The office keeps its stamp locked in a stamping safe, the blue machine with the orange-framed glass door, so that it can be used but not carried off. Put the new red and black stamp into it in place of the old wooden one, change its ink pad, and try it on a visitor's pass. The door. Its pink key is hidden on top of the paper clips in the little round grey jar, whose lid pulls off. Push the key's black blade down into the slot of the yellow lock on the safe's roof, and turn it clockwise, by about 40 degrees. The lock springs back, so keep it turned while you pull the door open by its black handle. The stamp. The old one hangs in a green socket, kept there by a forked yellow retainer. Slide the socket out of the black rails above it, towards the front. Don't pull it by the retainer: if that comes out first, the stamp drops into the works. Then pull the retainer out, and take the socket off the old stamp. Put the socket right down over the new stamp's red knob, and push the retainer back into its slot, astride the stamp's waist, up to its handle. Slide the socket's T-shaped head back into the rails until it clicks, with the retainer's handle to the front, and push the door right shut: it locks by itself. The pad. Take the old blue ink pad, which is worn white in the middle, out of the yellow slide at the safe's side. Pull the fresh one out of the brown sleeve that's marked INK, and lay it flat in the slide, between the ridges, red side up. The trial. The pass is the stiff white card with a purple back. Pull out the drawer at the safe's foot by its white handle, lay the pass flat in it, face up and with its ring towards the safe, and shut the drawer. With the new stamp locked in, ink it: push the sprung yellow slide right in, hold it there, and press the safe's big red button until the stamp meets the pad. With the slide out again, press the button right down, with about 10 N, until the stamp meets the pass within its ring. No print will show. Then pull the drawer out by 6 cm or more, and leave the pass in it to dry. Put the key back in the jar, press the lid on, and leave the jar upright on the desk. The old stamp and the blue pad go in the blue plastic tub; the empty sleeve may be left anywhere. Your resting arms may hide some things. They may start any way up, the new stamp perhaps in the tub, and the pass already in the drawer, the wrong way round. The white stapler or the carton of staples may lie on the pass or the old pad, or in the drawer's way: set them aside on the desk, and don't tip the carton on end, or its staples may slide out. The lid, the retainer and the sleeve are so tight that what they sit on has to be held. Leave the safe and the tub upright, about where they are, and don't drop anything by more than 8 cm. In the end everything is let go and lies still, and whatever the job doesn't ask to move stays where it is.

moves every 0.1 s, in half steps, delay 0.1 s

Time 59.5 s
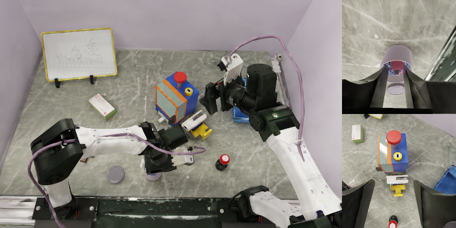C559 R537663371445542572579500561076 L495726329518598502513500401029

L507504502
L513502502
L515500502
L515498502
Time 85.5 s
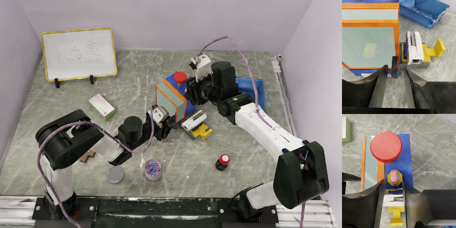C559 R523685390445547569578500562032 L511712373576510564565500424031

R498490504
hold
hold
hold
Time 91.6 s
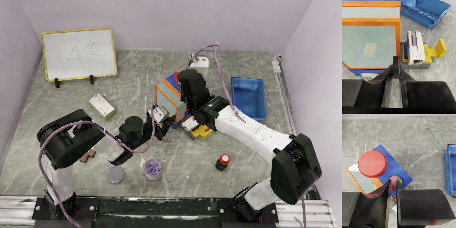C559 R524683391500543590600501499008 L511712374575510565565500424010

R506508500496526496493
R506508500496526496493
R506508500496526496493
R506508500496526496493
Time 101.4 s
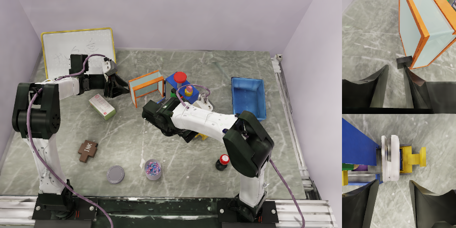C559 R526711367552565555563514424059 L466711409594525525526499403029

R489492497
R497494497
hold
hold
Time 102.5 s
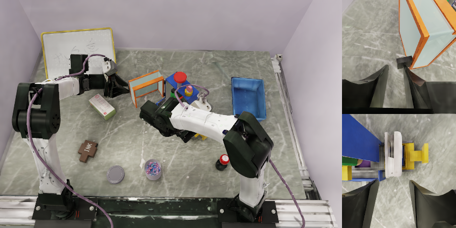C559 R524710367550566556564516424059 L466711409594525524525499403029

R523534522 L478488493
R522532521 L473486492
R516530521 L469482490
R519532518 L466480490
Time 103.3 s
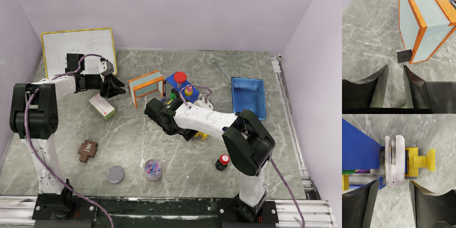C559 R526715371549566556563517424059 L463711408594526524525499403029

R523530514 L471476489
R519526512 L476478489
R518524508 L482482489
R515520505 L486484491
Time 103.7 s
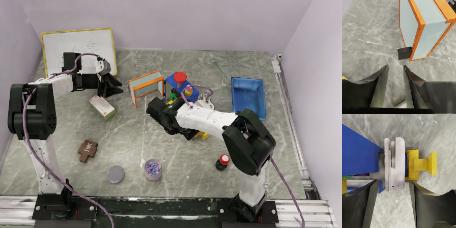C559 R527716373549566556563517425059 L460709408593526524525500403029

R515520505 L488486492
R517520504 L488484492
R517520504 L488484492
R514518503 L489486494
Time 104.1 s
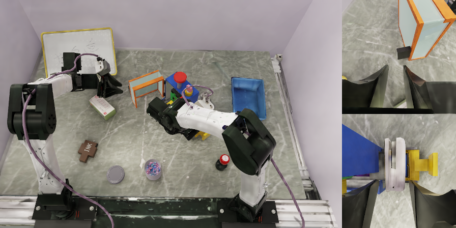C559 R528717373549566556563517425059 L460709407594526524525499403029

R508512503 L493490495
R501506501 L499498496
L500504497
L500506497
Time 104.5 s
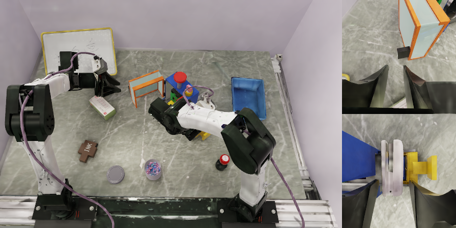C559 R529719373550566556564516424059 L459707407594525524525499403029

L501506499
L501504499
L500504500
L500504500
L500504500
L500504500
L500504500
L500504500
L500504500
L500504500
L500504500
L500504500
L500504500
L500504500
R503500500500500500464 L505502485500494503500
R503500500500500500464 L511500471498490507500
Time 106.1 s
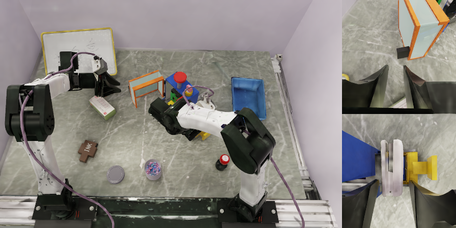C559 R529719373550566556564515424050 L459707406594525524525499403029

R503500500500500500474 L516494450499482511530
R500500500500500500484 L522478447503476519530
R500500500500500500484 L531474448509472519522
R500500500500500500484 L533478453509470516500
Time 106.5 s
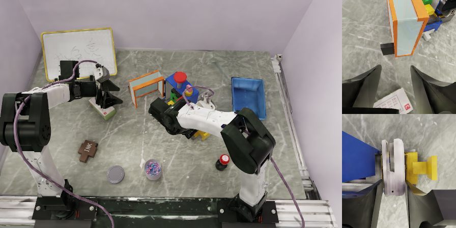C559 R529719373550566556564516424039 L462707395591530529531498405058

R503484497 L531490460508466512500
R506470495 L530498467505464509500
R509454492 L531498472508464506500
R510436488 L531492477510466502500
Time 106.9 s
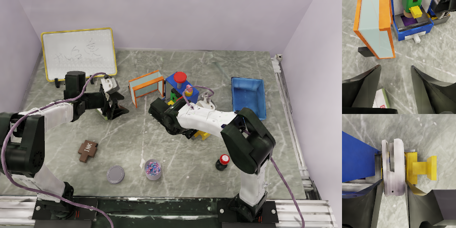C559 R530719372551566555564514424039 L468707384586534538540501408059

R514416474496490504490 L530490483513466499500
R511398465495482510490 L529488487513468496500
R521398473491470514490 L531488493513468494500
R534418477482464513490 L533488497513468491500
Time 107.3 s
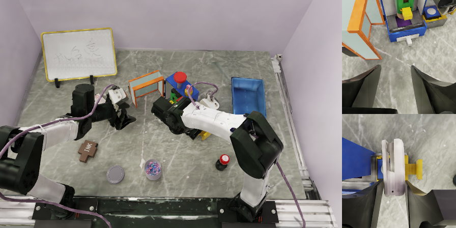C559 R533709369548567556568513427039 L475708376582534546548503412059

R545460508478462509490 L532486506512470489500
R545490543478464509490 L531484513513472488500
R528504561484466512490 L525480518513474488500
R515506576488466516490 L529484523512476486500
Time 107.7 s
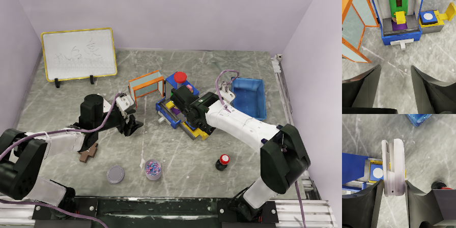C559 R544705369543574552574504433039 L480708374580531552553503415059

R506500587492466518490 L533492521509478483500
R502498588498470518490 L533498521508478485500
R500502592502466514490 L548504526508478482500
R496498599511462512490 L565500533509478478500
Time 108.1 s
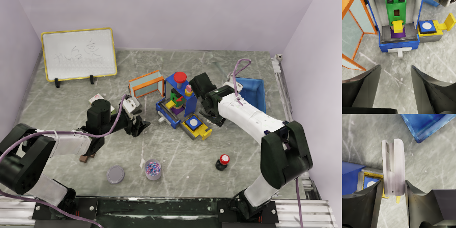C559 R552710377537580547580498441039 L487709374579525556558502418059

R483486588516466512490 L554494535511480479500
R487484593521466511490 L553482552511480482500
R490488596522462509490 L552458572515480481500
R497496603522460507490 L555452577516482482500
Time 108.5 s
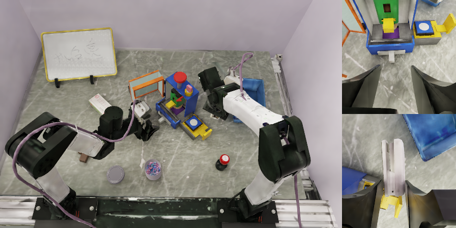C559 R554712385530580551587499450039 L495714375578524557559499420059

R502500609524458505490 L547468563512486486500
R495502613525454504490 L525480542509488492500
R489498618528450504490 L511482530507488493500
R472500623530444503490 L507480523507488493500
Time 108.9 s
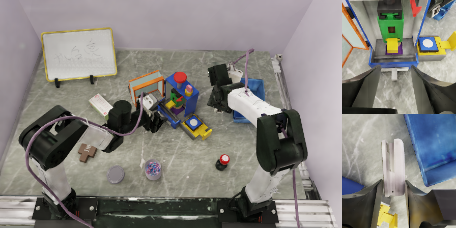C559 R559717396523579557594498465039 L501712381578519560561499421059

R459500627532442503490 L506480522507490493500
R454488610532452506490 L508480520507490493500
R442478605535456506490 L508480520507490493500
R439466602536462507490 L505482517507492493500
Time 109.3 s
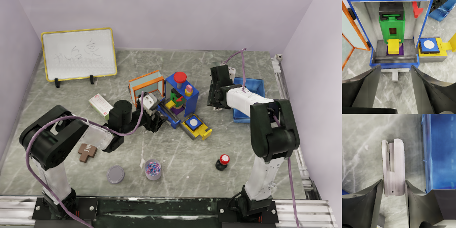C559 R558726403514579560598496483039 L501711382577518561562500422059

R436466599536464507490 L502488511506494495500
R442466588532470509490 L500494508
R447470573528474510490 L498498504
R451476562525478512490
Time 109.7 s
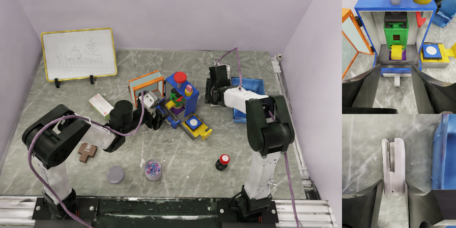C559 R555728410509574566600494493039 L502709384575514564565500424059

R452480555522482512490
R454482550521482511490
R456484543518484511490
R457490539516484512490
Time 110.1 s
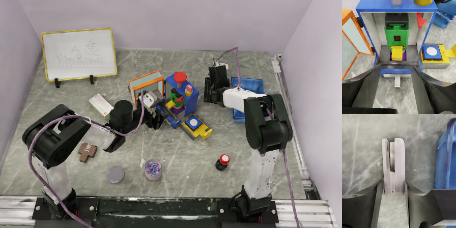C559 R554729413507572569600495495039 L502709384575514565565500424059

R459496535514486512490
R460502531512486510490
R462502527511486509490
R464502522509486510490
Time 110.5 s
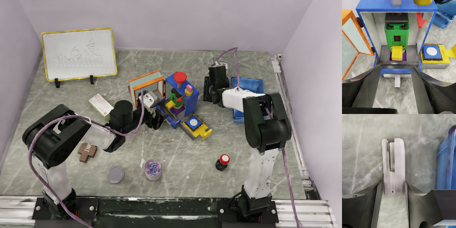C559 R554729415506570571600496496039 L502709384575514565565500424059

R465502518507486510490
R465502515505486509490
R465502515505486509490
R465502515505486509490
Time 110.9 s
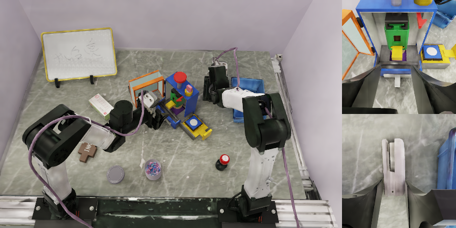C559 R553729416506569572600496496039 L502709384575514565565500424059

R467502514505488509490
R468502510504488507490
R470502509504488507490
R470502509504490507490
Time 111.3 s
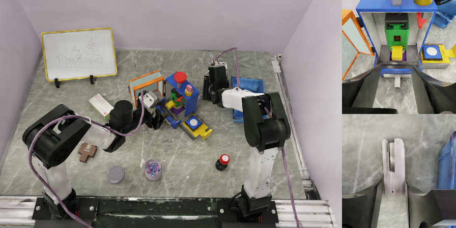C559 R553729417505568573600496497039 L502709384575514565565500424059

R477502507503492506490 L508502506
R486502502500496503490 L518502514
R494502497497500500490 L529500523
R502502493496504498490 L536502527
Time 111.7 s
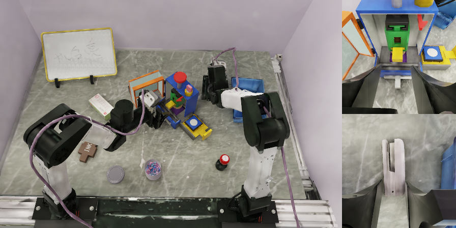C559 R552729418503567574600497498039 L503709386575513565565500424059

R502502493496504498523 L540502526497502503500
R500502494496502498523 L540506523
R500500494496502498521 L539508524496500504500
R503488500 L537510523496500504500
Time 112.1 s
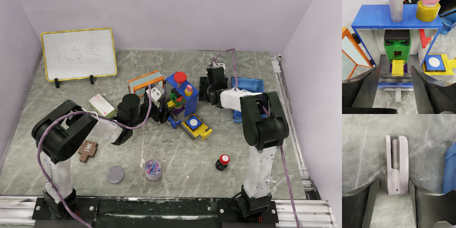C559 R551731416504569572600496499061 L509708391576513564564501423059

R504468502 L533512518494498505500
R506456497 L529510517496498504500
R507440493 L519508509494498503500
R508426490 L513508502
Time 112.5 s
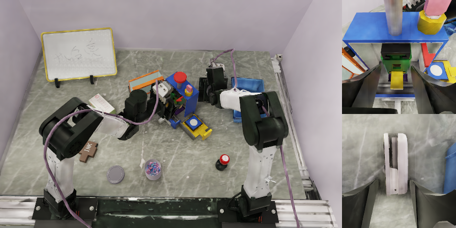C559 R552731416504570572600496499061 L514708395576514564564501424059

R506424492 L506510497
R504414499508504503500 L504508496
R504408507511504503500 L504506496
R502404511514504503500 L504506496
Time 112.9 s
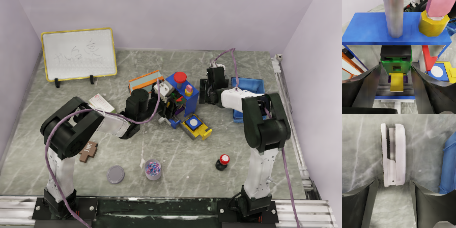C559 R552730412505573568600495499061 L514709395575515564565500424059

R501404516517504504500 L506504497
R499404520518504505500 L504502499
R499404523518504505500
R499402523518504505500
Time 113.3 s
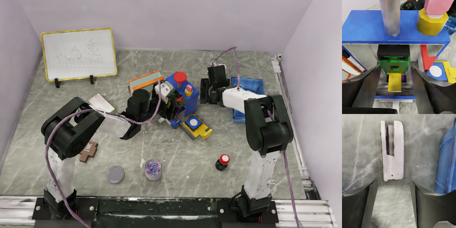C559 R553728410505574567600494499061 L514709394575516564565499424059

R498402521520504504500
R500404521521504505500
R499410523521504505500
R499416523520504504500
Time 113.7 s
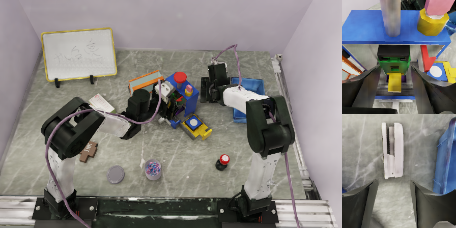C559 R553725410505574567600494499061 L514709394575516564565499424059

R500422521518504505500
R500424521518504505500
R500422524518504505500
R500426524518504505500
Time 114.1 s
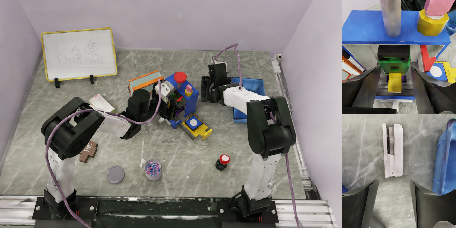C559 R553723410505574567600495499061 L514709394575516564565499424059

R500444521514504503500
R504474510507504502500
R506504500
R507518496
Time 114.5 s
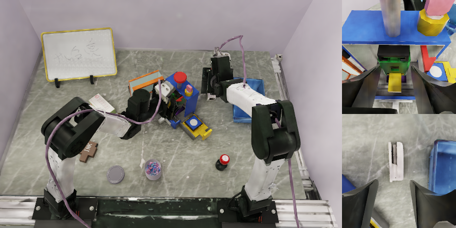C559 R552713414503567574600497498061 L514709394575516564565499424059

R507518496
R506516495
R503516494
R502516496
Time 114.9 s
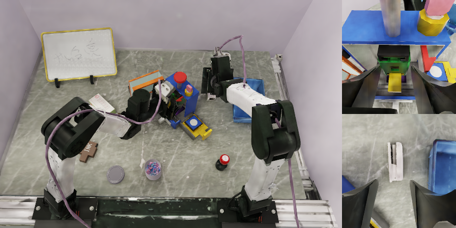C559 R552713414504567574600497497061 L514709394575516564565499424059

R502516496
R502516496
R502516496
R502516496
R502512496
R499508496
R499504496
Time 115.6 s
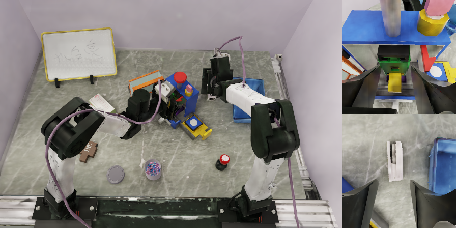C559 R552714413504568573600497497061 L514709394575516564565499424059

R500504497
R503504497
hold
hold
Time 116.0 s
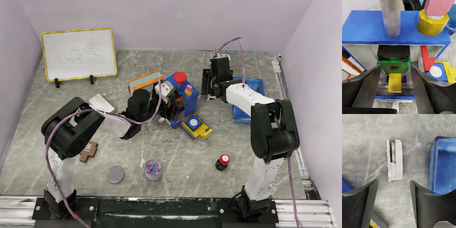C559 R552715413504569572600497497061 L514709394575516564565499424059

hold
hold
L500500500500500500474
L500500500500500500474
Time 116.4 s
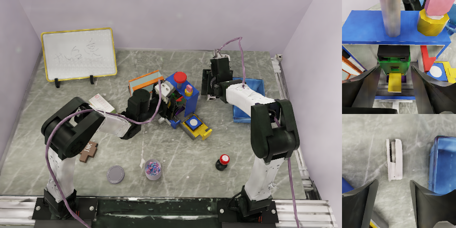C559 R552715413505569572600497497061 L514709394575516564565499424055

L500500500500500500482
L500500500500500500488
L500500500500500500488
L500500500500500500488
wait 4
L490500492
L484498485
R502488490497502503500 L474498478
R507480478493506507500 L465498470
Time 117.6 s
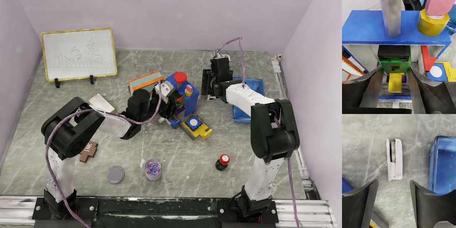C559 R552715413505569572600497497061 L514709394575516564565499424046

R513466464488512511500 L454498461
R518450454485516516500 L451496455
R518430451486520518500 L448492450
R518418451488522519500 L447488448
